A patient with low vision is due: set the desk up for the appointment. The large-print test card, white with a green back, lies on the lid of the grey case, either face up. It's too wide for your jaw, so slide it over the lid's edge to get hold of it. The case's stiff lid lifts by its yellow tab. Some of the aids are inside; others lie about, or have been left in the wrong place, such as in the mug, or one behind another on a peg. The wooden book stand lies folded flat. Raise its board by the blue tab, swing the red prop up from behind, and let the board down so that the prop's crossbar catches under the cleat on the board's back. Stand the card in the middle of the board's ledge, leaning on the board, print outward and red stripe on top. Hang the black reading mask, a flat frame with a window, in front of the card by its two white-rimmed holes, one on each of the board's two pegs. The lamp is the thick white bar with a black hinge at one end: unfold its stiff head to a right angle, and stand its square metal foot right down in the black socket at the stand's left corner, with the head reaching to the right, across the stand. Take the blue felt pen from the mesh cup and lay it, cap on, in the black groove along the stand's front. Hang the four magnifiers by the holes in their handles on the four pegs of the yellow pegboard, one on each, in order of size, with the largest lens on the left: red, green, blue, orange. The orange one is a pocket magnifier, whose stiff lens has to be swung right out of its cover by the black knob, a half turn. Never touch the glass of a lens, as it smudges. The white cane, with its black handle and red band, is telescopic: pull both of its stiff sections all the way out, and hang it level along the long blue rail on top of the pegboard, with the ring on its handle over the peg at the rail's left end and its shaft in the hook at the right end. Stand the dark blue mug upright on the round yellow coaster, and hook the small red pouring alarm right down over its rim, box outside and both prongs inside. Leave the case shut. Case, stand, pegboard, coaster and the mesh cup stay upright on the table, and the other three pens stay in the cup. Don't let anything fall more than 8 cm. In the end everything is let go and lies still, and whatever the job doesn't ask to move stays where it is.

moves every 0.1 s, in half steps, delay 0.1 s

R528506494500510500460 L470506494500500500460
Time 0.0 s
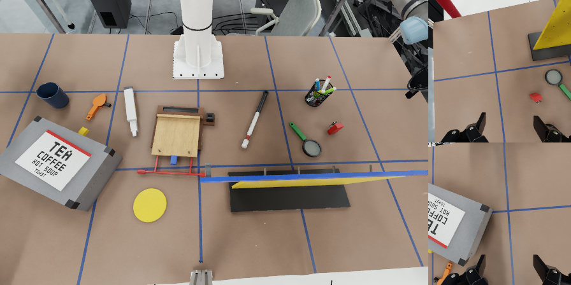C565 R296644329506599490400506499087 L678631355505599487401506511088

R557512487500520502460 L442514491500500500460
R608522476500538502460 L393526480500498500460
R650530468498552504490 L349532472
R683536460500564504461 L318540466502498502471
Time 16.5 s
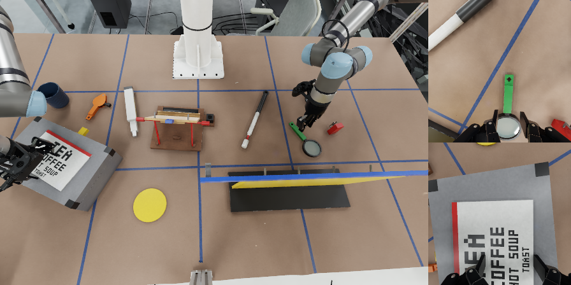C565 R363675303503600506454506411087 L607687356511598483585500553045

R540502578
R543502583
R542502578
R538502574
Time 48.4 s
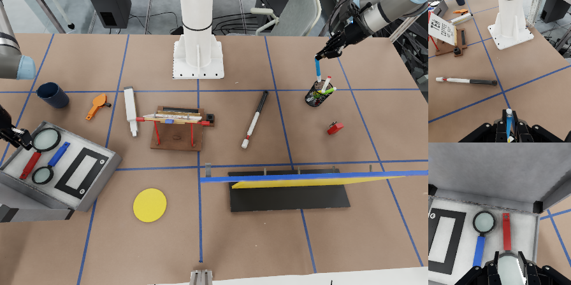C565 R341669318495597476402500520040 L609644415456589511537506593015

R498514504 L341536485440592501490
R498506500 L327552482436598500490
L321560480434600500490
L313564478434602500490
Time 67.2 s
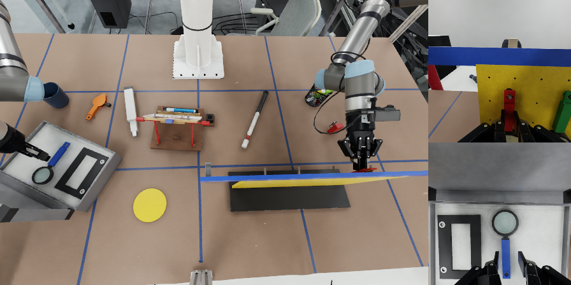C565 R357672310500600500406500535040 L623648297505543410400500494020

L498504498
hold
hold
hold
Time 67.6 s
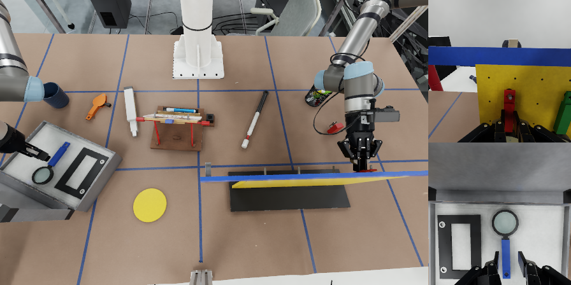C565 R357672310500600500406500535040 L623648297506542409400500494020

R502528496 L498502500502500500521
R504556494500498500500 L498502500502500500521
R504576494 L497490526502500500521
R506588496 L495478552502502500521
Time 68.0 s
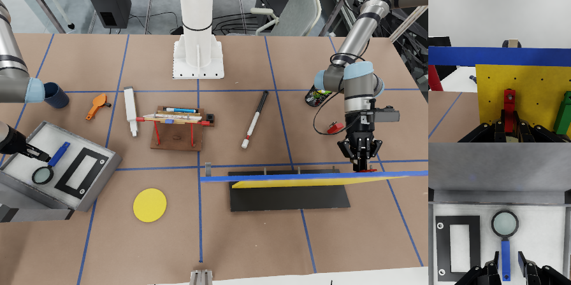C565 R357675310500600500406500535040 L623648297506542410400500494023

R506570498 L494466570500502500514
R504550500 L494460578
R504530500 L495468562
R504516500 L496476542
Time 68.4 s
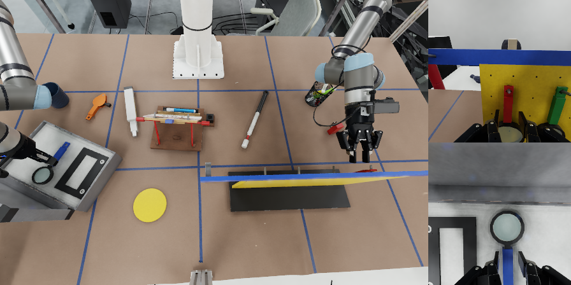C565 R357683309500600500406500535040 L622645304505543410400500494041

R504508500 L497484524
R504504500 L497490512
L498494504
L500498500
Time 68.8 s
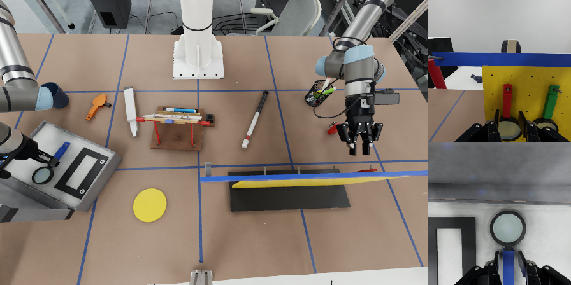C565 R357684309500600500406500534040 L622643308505543410400500495040

hold
L500504496
L500504496
L500504496
L500502496
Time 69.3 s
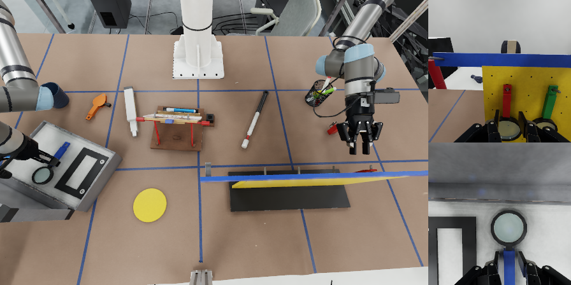C565 R358685309500600500406500534040 L622643309505543410400500495040

hold
hold
hold
hold
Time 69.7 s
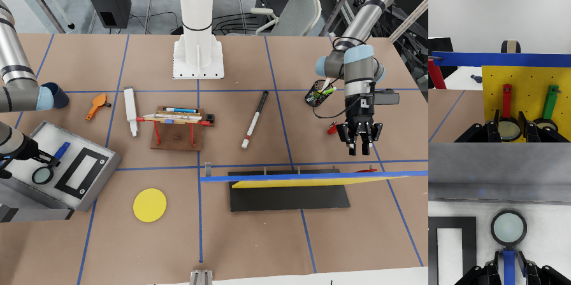C565 R358685309500600500406500534040 L622643308505543410400500495040

hold
R498500500500500500460 L475496511500508504500
R498500500500500500460 L449494521501516510500
R498500500500500500460 L404488539501530516500
L365484553503542522500
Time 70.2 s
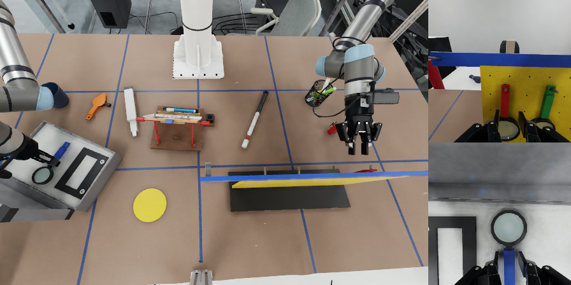C565 R358684309500600500406500534034 L620643309502543410400499497040

R498500500500500500472 L334480565502552528500
R498500500500500500480 L314478572504558530500
R498474500500500500480 L303476577504562532500
R500448502500500500480 L295474579504564532500
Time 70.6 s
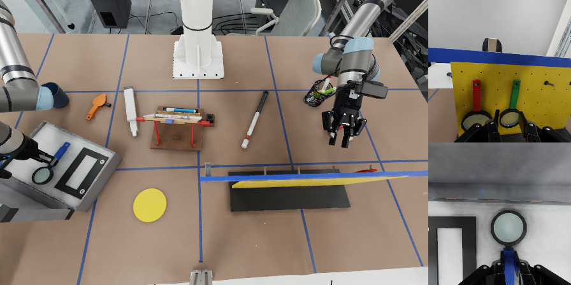C565 R358684309500600500406500534020 L602641315480543412402488517040

R511412515498508494490 L293474583504566534500
R524386529495518486490 L293472583504566534500
R549372561490538471490 L295476583504566534500
R571366590486556457490 L295474585504566534500
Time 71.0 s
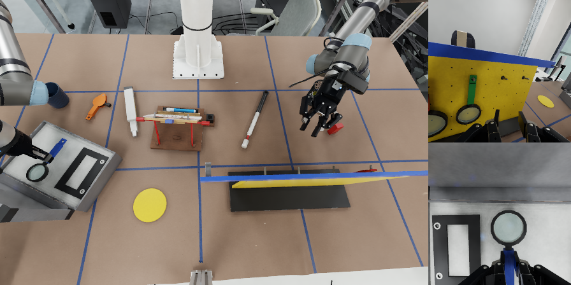C565 R358676311502600499407502537020 L577638325451540422413474541040

R598372610487570447490 L295474585504566534500
R618380619489578439490 L295474585504566532500
R638396618498580434490 L297474585504564532500
R654412615506578432490 L297474585504564532500
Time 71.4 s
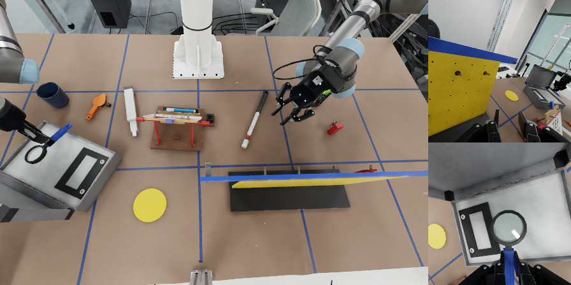C565 R370659323523597489426525562020 L549634336424531442435461565040

R668428610514574429490 L297474585504564534500
R677440602520572427490 L297474585506566534500
R689450597526570425490 L299474587506566534500
R697456593530568424490 L299474587506566534500
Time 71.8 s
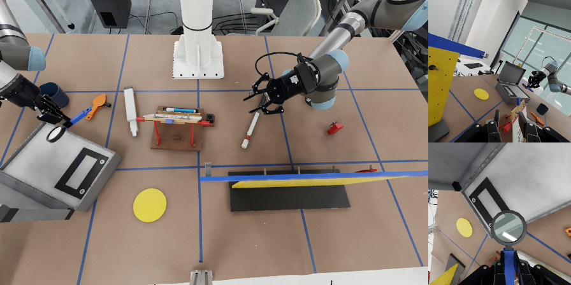C565 R390651336546587482459539583020 L525631345408520465460452578040

R703460589536566424490 L307476583504564532500
R709462588542562422490 L315476580504560530500
R712462584550556423490 L344480567503550526500
R716460580556548423490 L371484557503542522500
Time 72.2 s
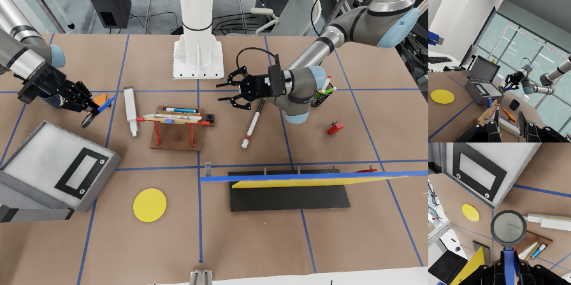C565 R415646346566572478495533594020 L502628355401507491488447584040

R716460576566538426490 L412488539503528514500
R716460572574530426490 L444494527502518508500
R715458568582516428490 L469496516502510504500
R715456564588506429490 L483500509
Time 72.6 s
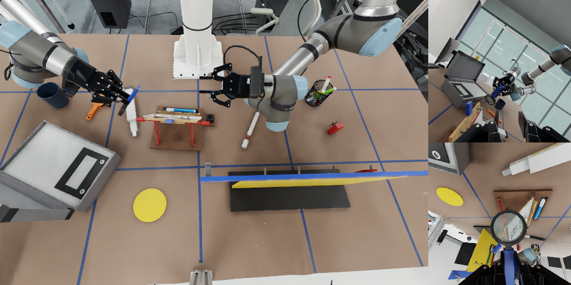C565 R441642354583554483517504598020 L492626359400501502501446584040

R707454560590498433490 L492500506
R699454557590492435490 L496500504
R670460550579490444490
R640466542567490454490
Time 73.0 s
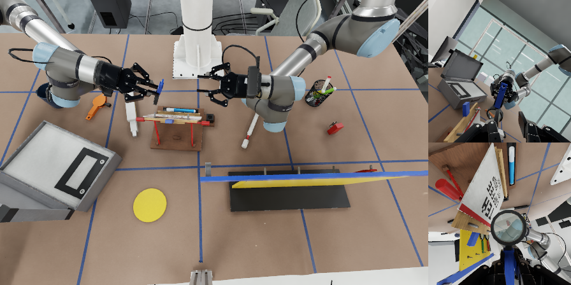C565 R465636361595531499512465593020 L491626360400501503502446584040

R597478529546492469490
R561486519529494480490
R533492512517496489490
R518496507508498494490
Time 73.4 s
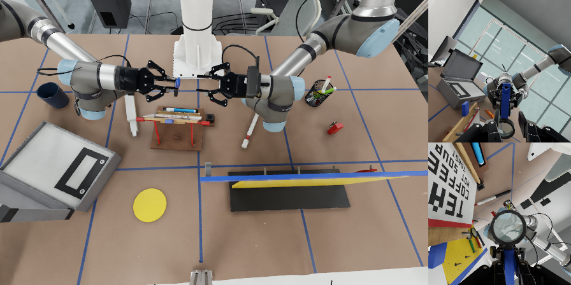C565 R475634364598519507504448585020 L491626360400501503502446584040

R510498505
R506500504
R504500504
R502500502
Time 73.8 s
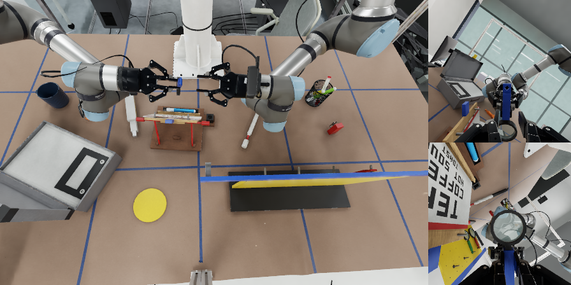C565 R477633364598517508503446584020 L491626360400501503502446584040

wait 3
L472500498502498502500
L444502499502498506500
L424502500504498506500
L412502501
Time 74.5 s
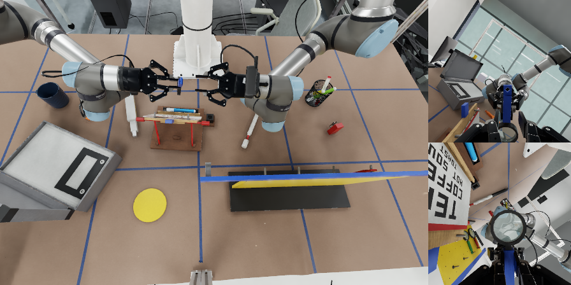C565 R477633364598517508503445584020 L489626360400500503502445584040

L430500502
L450500501
L470502500
L484502501
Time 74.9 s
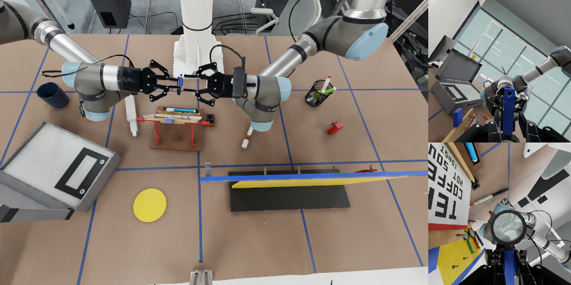C565 R477633364598517508503446584020 L480626360400498502503445583040

L492502502
L494502502
hold
hold
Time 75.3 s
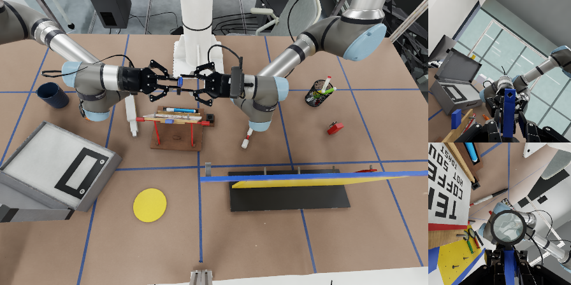C565 R477633364598517508503446584020 L479626360400498502503444583040

hold
hold
hold
hold
L502500500500500500460
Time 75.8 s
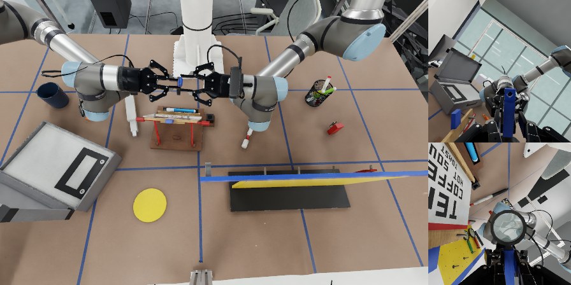C565 R477633364598517508503446584020 L478627360400498502503444583040

L502500500500500500460
L502500500500500500460
L502500500
L502500500500500500474
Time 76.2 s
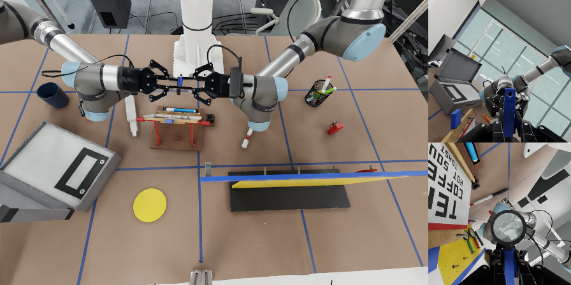C565 R477633364598517508503446584020 L478627360400498502503444583020

L502500498500500500480
L502500498500500500480
L502500498500500500480
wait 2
R500502500500500500520
R500502500500500500520
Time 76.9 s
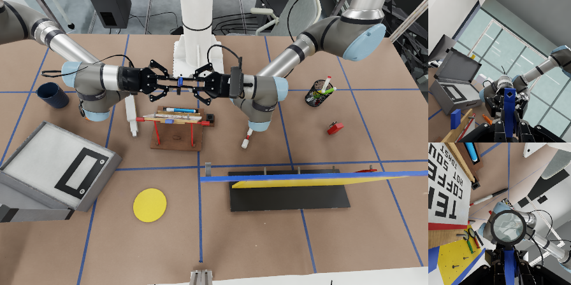C565 R477633364598517508503446584020 L478627360400498502503444583020

R470498498500500500520
R440492497500500500520
R394512504493504514517
R359528514484510527500
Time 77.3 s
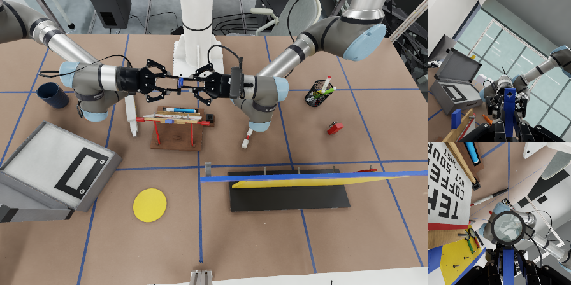C565 R474633364598517508503446584039 L479627360400498502503444583020

R336564529475514549500 L523502485502490492490
R325594542466520564500 L548506469505482486490
R319612550462514576500 L587508441507466476490
R316622560461508584500 L623512419510454466490
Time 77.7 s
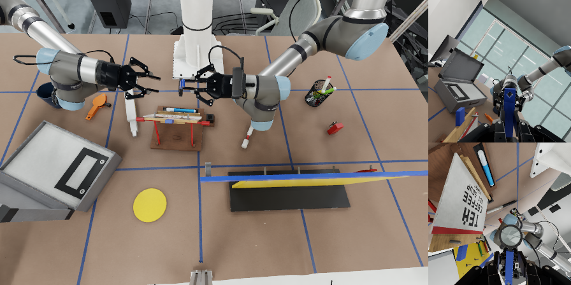C565 R456640367594534500516455588040 L481627358400501499499443582020

R310624564465494588500 L650518398510440461490
R306622563469482592500 L669522387509430454490
R302620563477474595500 L679528380507422452490
R298618563483468595500 L683532378503416450490
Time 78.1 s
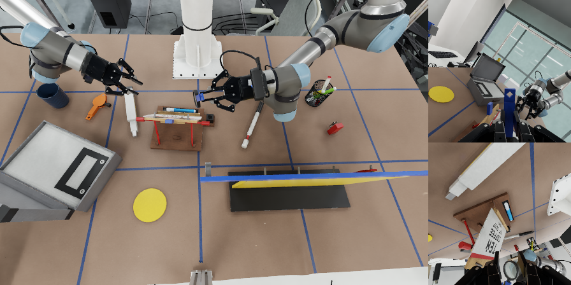C565 R434655373576564492528478593040 L497630347404517477471442577020

R298618561493472598500 L687538376497410448490
R297620557498476600500 L689544376493406448490
R305618551506490601500 L691544376489404445490
R309618543511502599500 L691546382487404443490
